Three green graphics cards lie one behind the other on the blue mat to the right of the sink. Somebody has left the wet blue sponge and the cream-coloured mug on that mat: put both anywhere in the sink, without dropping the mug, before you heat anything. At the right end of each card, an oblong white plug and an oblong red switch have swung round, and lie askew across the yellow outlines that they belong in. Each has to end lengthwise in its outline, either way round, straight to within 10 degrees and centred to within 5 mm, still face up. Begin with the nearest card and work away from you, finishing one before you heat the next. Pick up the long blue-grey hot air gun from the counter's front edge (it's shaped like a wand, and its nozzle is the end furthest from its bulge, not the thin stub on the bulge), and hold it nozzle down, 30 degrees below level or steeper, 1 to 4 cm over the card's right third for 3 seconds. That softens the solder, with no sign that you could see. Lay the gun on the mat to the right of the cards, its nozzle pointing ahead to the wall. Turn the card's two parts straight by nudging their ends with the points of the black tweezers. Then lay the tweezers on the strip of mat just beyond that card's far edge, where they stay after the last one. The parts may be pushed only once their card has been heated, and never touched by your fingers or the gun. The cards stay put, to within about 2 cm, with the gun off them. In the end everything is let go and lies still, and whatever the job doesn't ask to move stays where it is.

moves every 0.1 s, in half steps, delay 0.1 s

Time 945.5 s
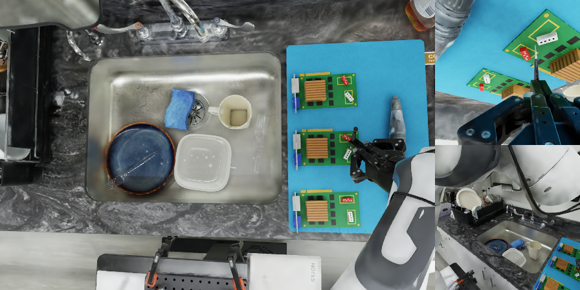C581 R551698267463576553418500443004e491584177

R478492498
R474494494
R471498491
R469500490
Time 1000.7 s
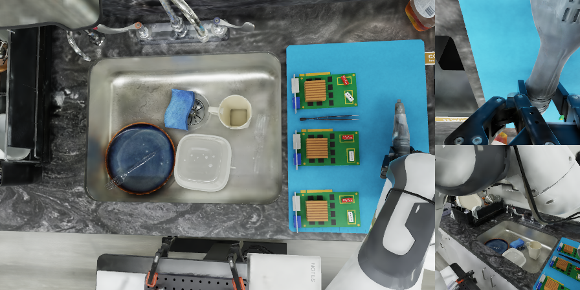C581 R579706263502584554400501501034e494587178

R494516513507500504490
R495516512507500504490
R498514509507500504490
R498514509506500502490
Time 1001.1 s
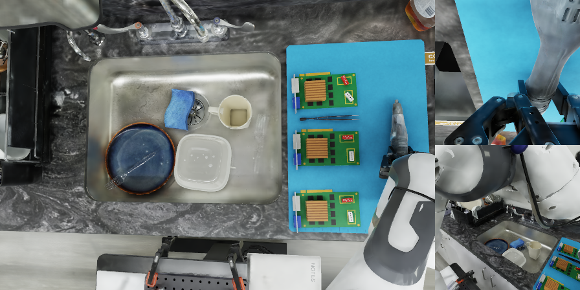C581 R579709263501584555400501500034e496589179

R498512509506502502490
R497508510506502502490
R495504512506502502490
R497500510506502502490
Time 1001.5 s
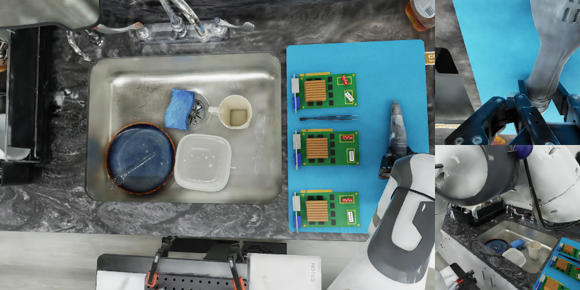C581 R579711263500583555400501499034e497590179

R495498509506504502490
R496496507506504502490
R496498505
hold
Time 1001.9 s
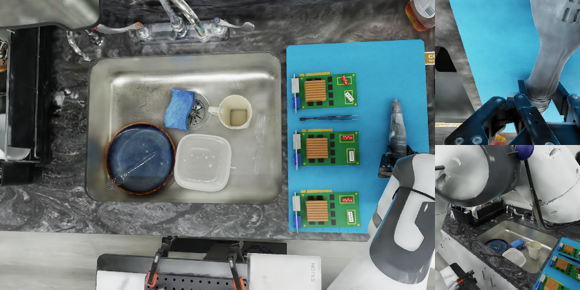C581 R579711264500582557400500500034e497590180

hold
hold
hold
R498502499499500502524
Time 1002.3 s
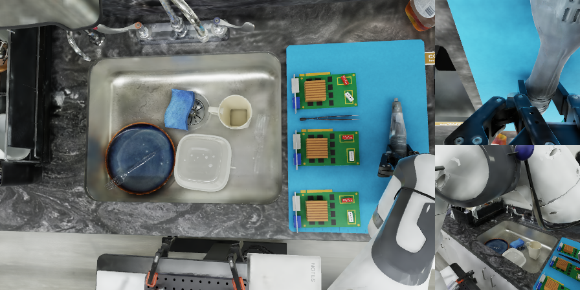C581 R579711264500582558400500500034e497590179

R498502499499500502524
R498502499499500502524
R498500499499500502517
R498500499499500502505
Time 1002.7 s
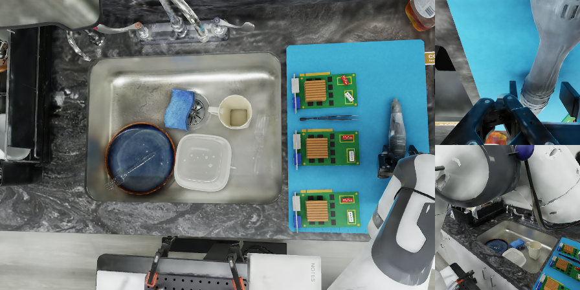C581 R579711264500582558400500500056e497590179

hold
hold
hold
hold
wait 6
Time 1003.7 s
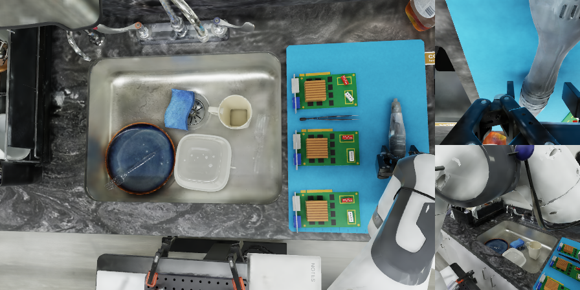C581 R579711264500582557400499500058e497590179

hold
hold
R502488491
R500476484
R499450470500498497500
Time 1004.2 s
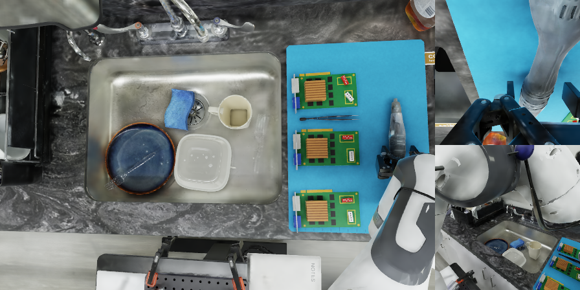C581 R579711264500582557400499500058e497590179

R493424458498496496500
R480416458494490492500
R463418459490484490500
R447444477483476483500
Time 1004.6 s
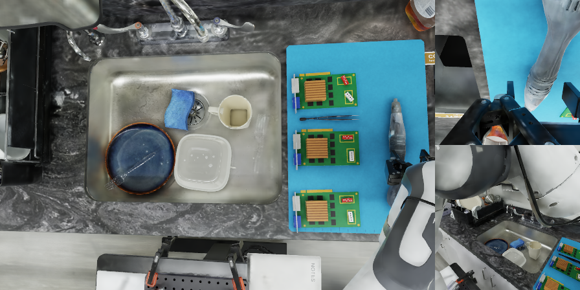C581 R581703261500583556400502497058e495587177

R435470493478470479500
R431490508475466477500
R433502515475464474500
R442504514474464471500
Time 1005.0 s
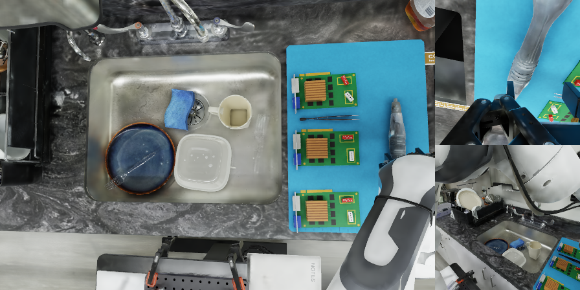C581 R575698261499589546402510480058e489582176

R447502514476464470500
R449498512476464470500
R449494512476464470500
R449492512477464471500
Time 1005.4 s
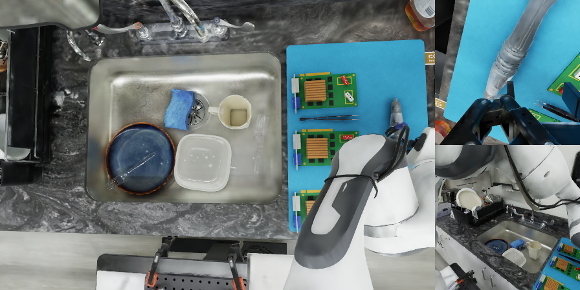C581 R568699265504594534410518460058e485582179

R447492514479462469500
R447492514479462469500
R446492515479462469500
R446492515479462472500
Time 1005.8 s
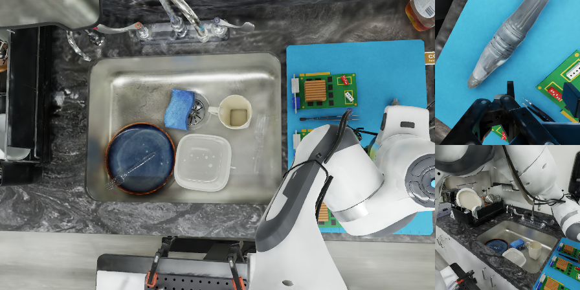C581 R562700268512597522423523440058e480581182

R446492518479462472500
R446492518479460472500
R446494518480460473500
R445496519479460475500
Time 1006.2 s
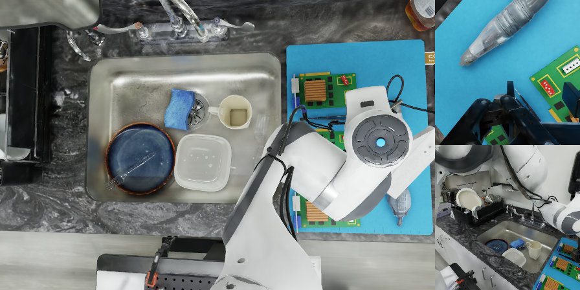C581 R556699272523597512440524424058e475581185

R445498519479460475500
R445498519478460474500
R445502519476460475500
R445504519475460477500
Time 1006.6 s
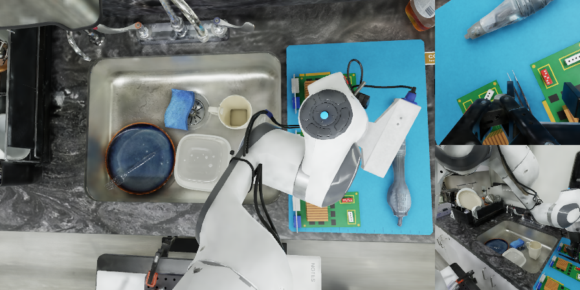C581 R550699275535593506460521411058e470581187

R447506521475460477500
R451508522477462478500
R457510521478466479500
R463512516483472483500
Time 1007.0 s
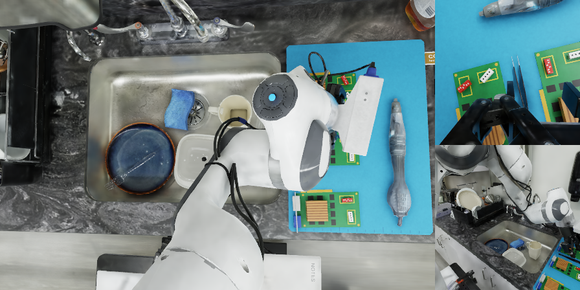C581 R544698279546589502480513403058e465581189

R470512514486476486500
R474512512486478489500
R475512511488480490500
R474510512488482490500
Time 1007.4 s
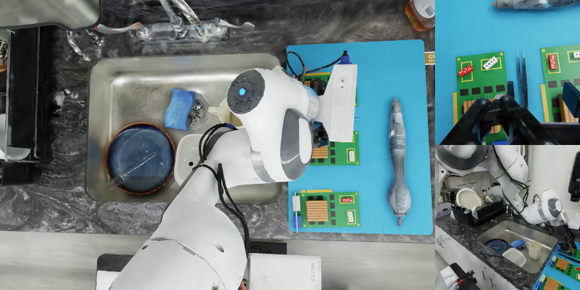C581 R540698281553585501492506400058e462581190

R476510514489482491500
R476510514491484492500
R481510510494488495500
R486510507495492496500
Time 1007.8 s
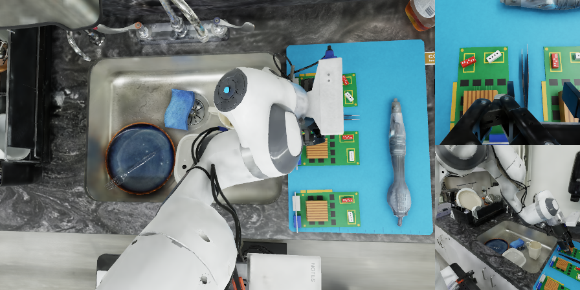C581 R538698282557582501499501400058e460582191

R489510507
R491510505
R491510505
R489508507
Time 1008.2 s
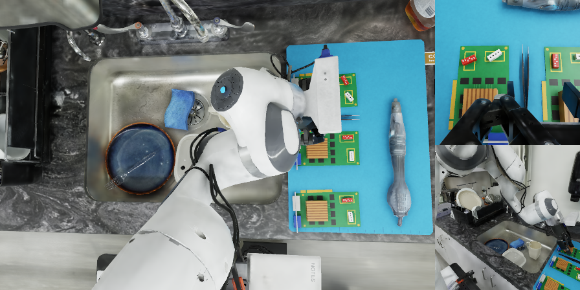C581 R538698282558582501501500400058e459582191

R491508505
R493506505
R497504503
hold
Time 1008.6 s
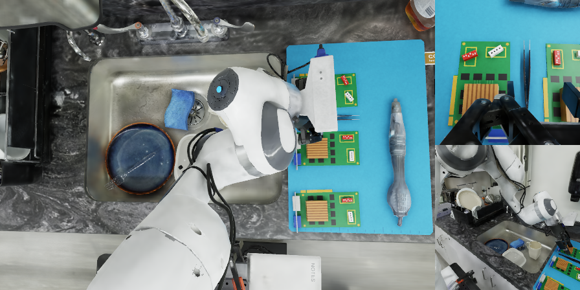C581 R536699282558581500502499400058e459582192

hold
hold
hold
hold
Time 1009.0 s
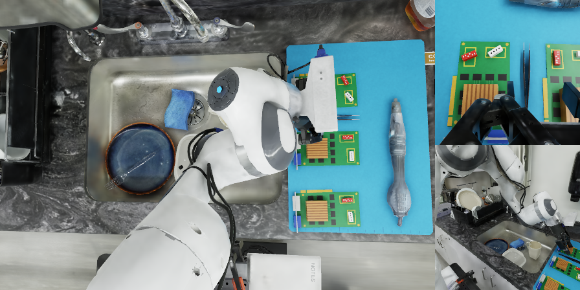C581 R536700282558581500502499400058e459582192

hold
hold
hold
hold
R507512501500504503463
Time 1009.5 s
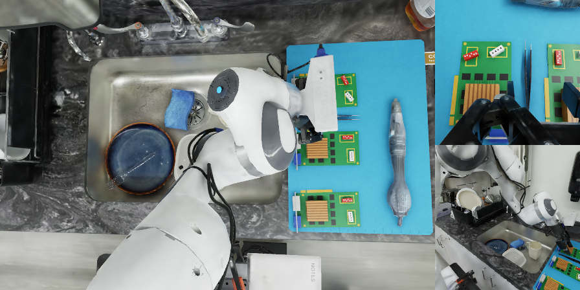C581 R536700283558581501502500400058e459583192

R515524504500506503463
R525540505500508503464
R529552509502510501480
R530554511502512501495
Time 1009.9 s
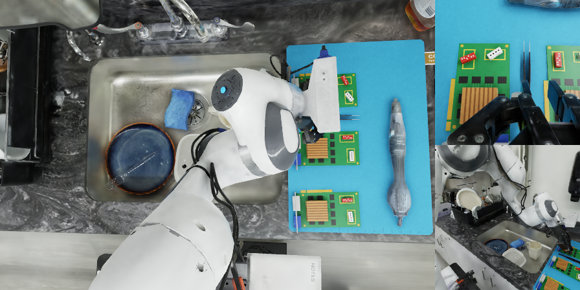C581 R538702282558581500501499400024e459584194

R523548513500510503500
R518540512500508503500
R514530511502506504500
R511526509502504504500
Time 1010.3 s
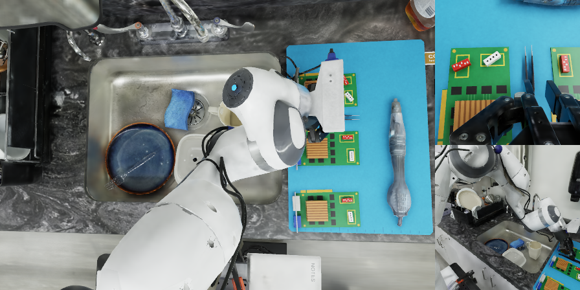C581 R542708283559581498498499400021e460588198

R509522508502504504500
R505520507502504504500
R505520507503504505500
R503520505503504505500
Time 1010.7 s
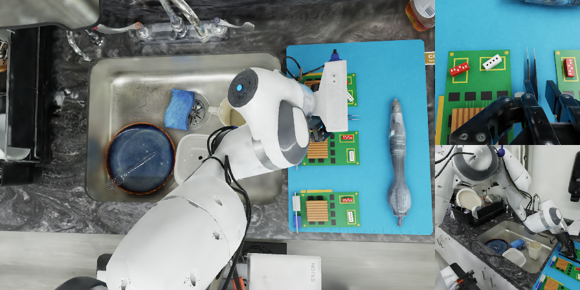C581 R544710283559581497498499400021e461590200

R502518504503504505500
R501516506502504504500
R498512506502504504500
R496510507502504504500
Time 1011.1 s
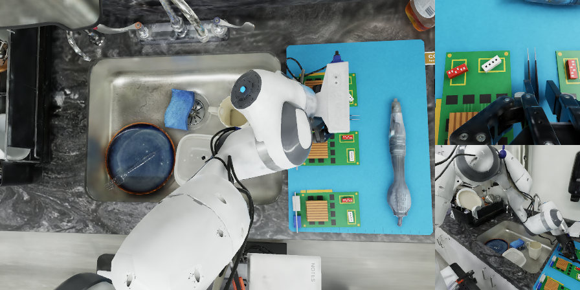C581 R545712283559581498498499400021e462591201

R495508506502504504500
R495508506502504504500
R496506505
R499504502
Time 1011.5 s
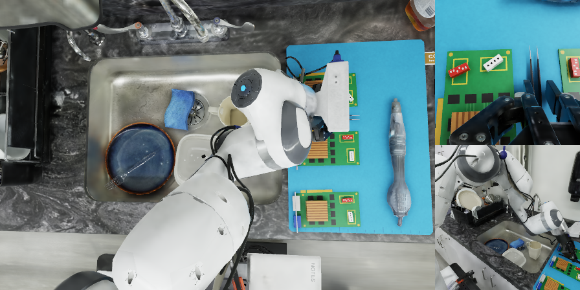C581 R545712284558581498497500400021e462592201

hold
hold
hold
hold
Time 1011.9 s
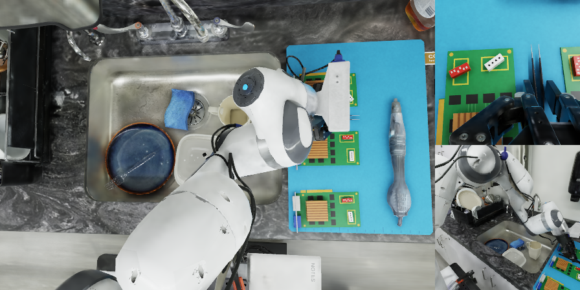C581 R545713284557582498496500400021e463592201

hold
hold
hold
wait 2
R498498499500500500479
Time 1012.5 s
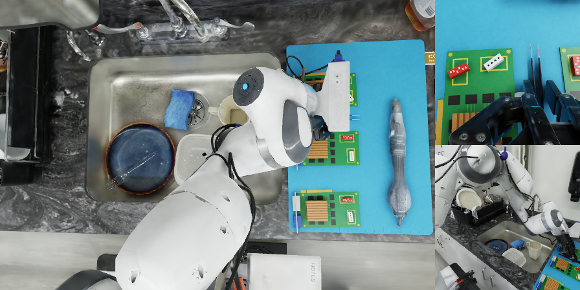C581 R545713284558582497496500400021e463592201

R498498499500500500479
R498498499500500500480
R498498499500500500495
hold
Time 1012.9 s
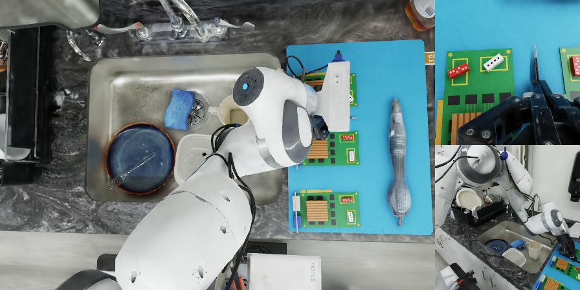C581 R545713284558582497496500400005e463592201

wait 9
R500484497
R500470497
R500446500502502504496
R499426502504504508496
R496424505509510518496
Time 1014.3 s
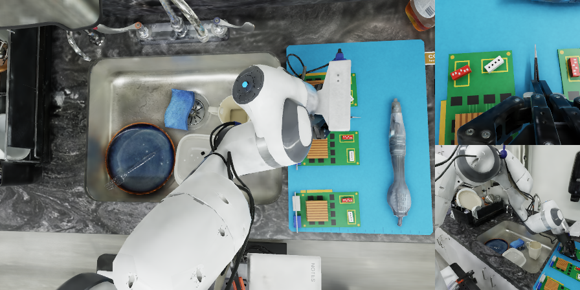C581 R545710284557582497494500400005e463591200

R495434506514514527496
R496454507518518535496
R502470510522522539496
R505482512522524539496
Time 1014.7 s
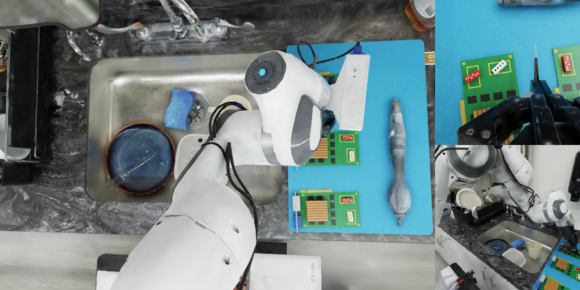C581 R543701285545589498485506401005e465586195

R506486515522524539496
R503486515522524539496
R502486517524524540496
R503482518524526540496
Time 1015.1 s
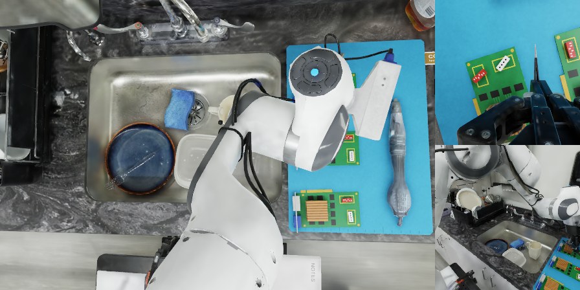C581 R543700287526597504470512405005e471586193

R504482517524526540496
R508480519524526540496
R512480523524526540496
R517482527522526539496
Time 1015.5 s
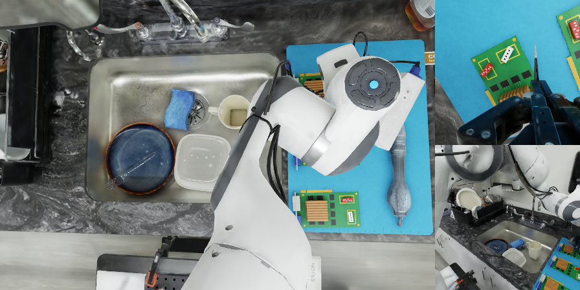C581 R542698289506599514454515413005e477586190

R523486532522526539496
R526490537522526539496
R532498542524526540496
R536502545524526540496
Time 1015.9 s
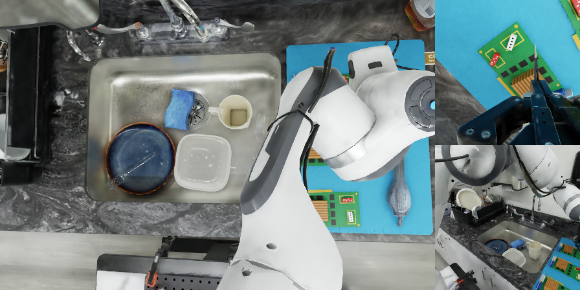C581 R542694293488596526439513422005e483587188

R538504545524528540496
R537504543522526539496
R537502541520524535496
R532504534517520530496
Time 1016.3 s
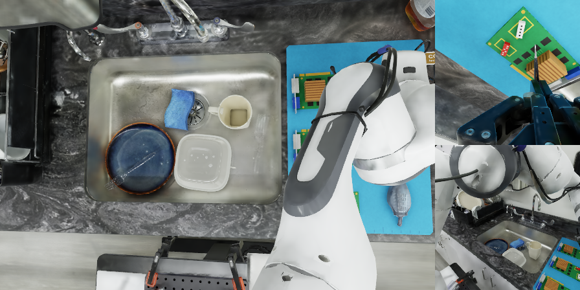C581 R545692298473588539427508432005e489591188

R530508530515518523496
R528512526513516521496
R525516523512514520496
R526520519510512516496
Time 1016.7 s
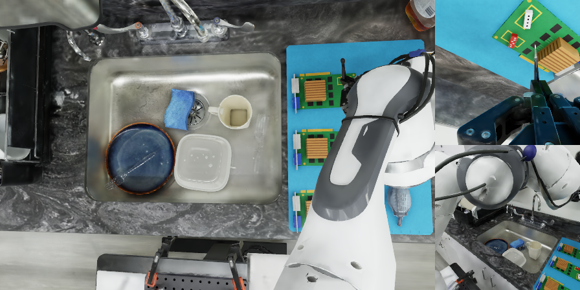C581 R546692301466581548421503439005e494594188

R527524514508510512496
R525520510506506508496
R522516508505504504496
R522512505
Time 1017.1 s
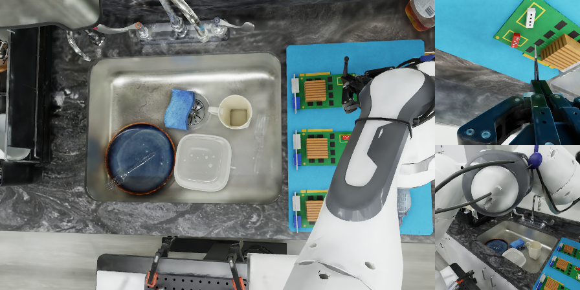C581 R547694303463578551419500442005e496596188

R522510505
R520508504
R520510504
R519510502
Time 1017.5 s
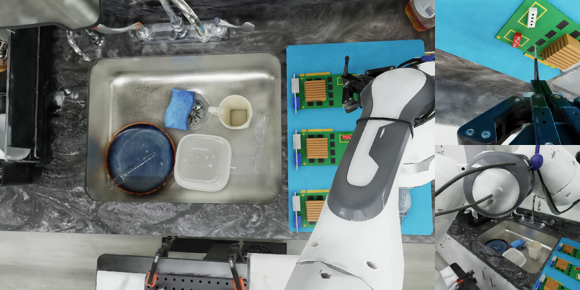C581 R547694303463577552418500442005e497597188

R516510503
R510506503
R502502504
hold
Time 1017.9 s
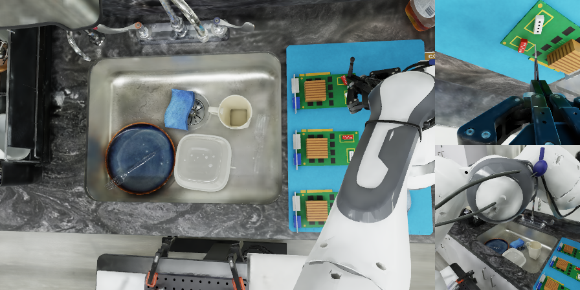C581 R550695303463577553418500443005e498599188

R496496502
hold
hold
R501500496
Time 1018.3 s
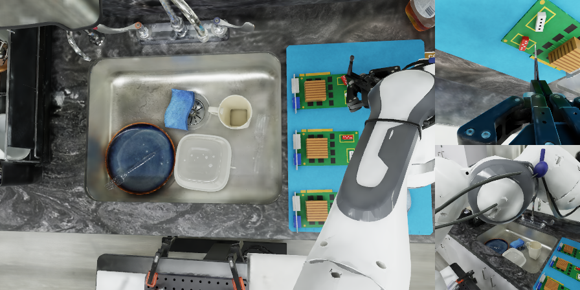C581 R549695304463576553418500443004e499599188

R501500496
R500500497
R501500496
R498500496
R506502492
R513504490
R523506485
R530506483
R532508480
R532508480
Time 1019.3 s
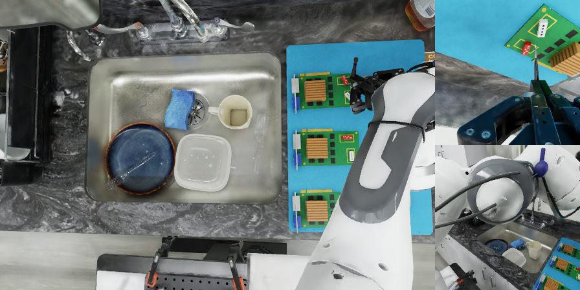C581 R552695302464577553417500444004e499599188

R527512483
R521514487
R515520494
R512522502
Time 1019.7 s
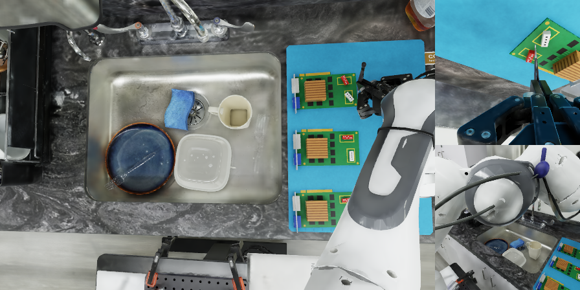C581 R556696300465577554417501445004e500599187

R506524505499496504496
R501524506
R496522502
R493516499
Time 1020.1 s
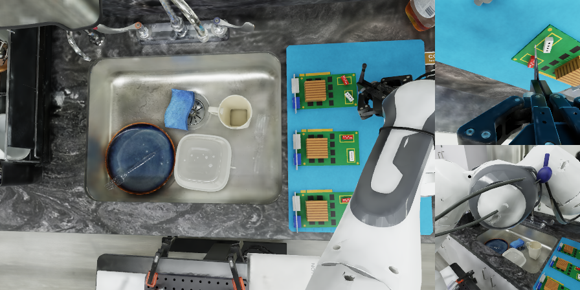C581 R556698300465577553417500445004e501601188

R491508498
R491502495
R491500495
R491500495
R491500495
R491500495
R491500495
R491500495
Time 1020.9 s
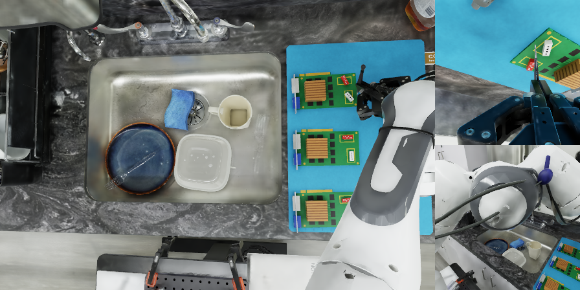C581 R556699300464577553417500444005e501601188

R494500495
R497500497
hold
hold
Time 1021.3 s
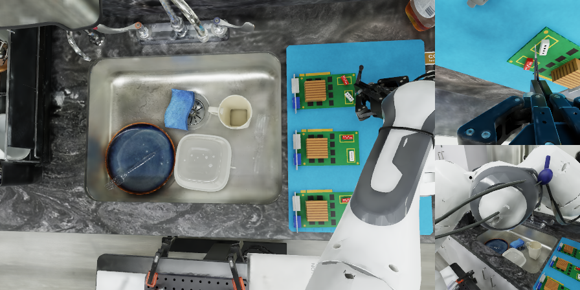C581 R555699300463577553418499443005e501601188

hold
hold
hold
hold
hold
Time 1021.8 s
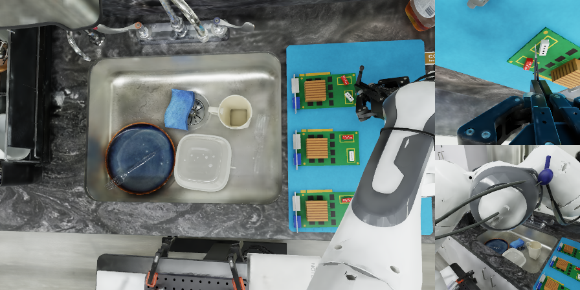C581 R555699300463576553418499443005e501601188

R494502498
R491504495
R491504495
R494502495
R497498497
R500496497
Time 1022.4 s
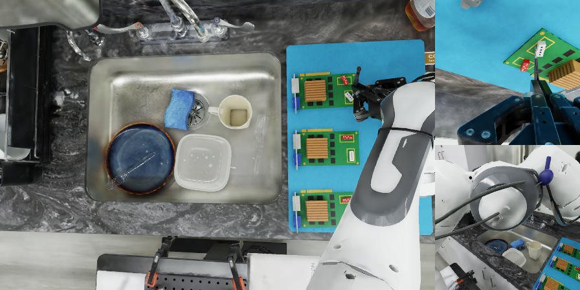C581 R554700299462576552418499443005e501601188

R495496496
R494496495
R490496490
R489496485
R490496487
R493496489
